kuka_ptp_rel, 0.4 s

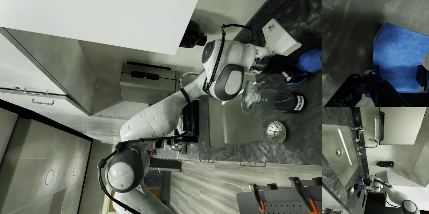R joints -7 36 -26 -112 25 143 -144, 527 -322 26, 1 0 -100, -100 -8 -1, 55. Camera 130 -600 555, 54 83 -14, 2 -18 -98

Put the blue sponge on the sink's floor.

PTP_REL {A1 2.75, A2 1.68, A3 -0.54, A4 6.21, A5 -0.37, A6 -4.21, A7 16.54}
GRIP(14.4)
